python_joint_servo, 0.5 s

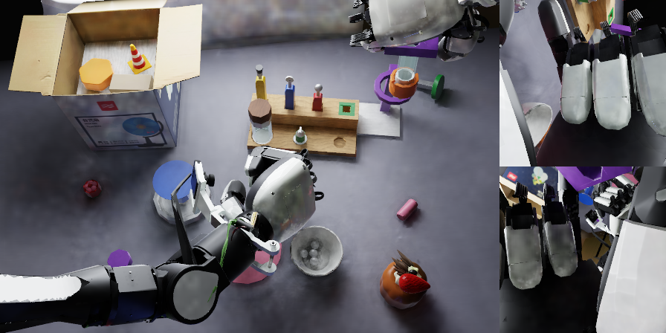R joints 4 -76 106 -128 68 14, 565 -155 208, -14 -2 -99, -18 -98 4, 59, tips 38 113 70, 42 30 76, 22 73 5, 37 71 -9, 48 71 -25. L joints 39 -81 57 136 34 -7, 469 45 44, 28 10 -95, 49 -87 5, 23, tips 45 -96 69, 44 -46 72, 22 -72 11, 34 -72 -3, 47 -70 -18. Camera 136 -7 712, 47 7 -88, 1 -100 -8
right.servo_j([0.073, -1.333, 1.851, -2.236, 1.185, 0.253])
right.gripper.move(0.059)
right.move_thumb(0.038, 0.113, 0.070)
right.move_index(0.042, 0.030, 0.076)
right.move_middle(0.022, 0.073, 0.005)
right.move_ring(0.037, 0.071, -0.009)
right.move_little(0.048, 0.071, -0.025)
left.servo_j([0.679, -1.410, 0.999, 2.376, 0.601, -0.116])
left.gripper.move(0.023)
left.move_thumb(0.045, -0.096, 0.069)
left.move_index(0.044, -0.046, 0.072)
left.move_middle(0.022, -0.072, 0.011)
left.move_ring(0.034, -0.072, -0.003)
left.move_little(0.047, -0.070, -0.018)

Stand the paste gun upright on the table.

right.servo_j([0.149, -1.354, 1.705, -2.374, 1.225, 0.632])
right.gripper.move(0.046)
left.servo_j([0.599, -1.266, 0.898, 2.252, 0.512, -0.259])
left.gripper.move(0.028)
left.move_thumb(0.045, -0.095, 0.069)
left.move_index(0.044, -0.047, 0.072)
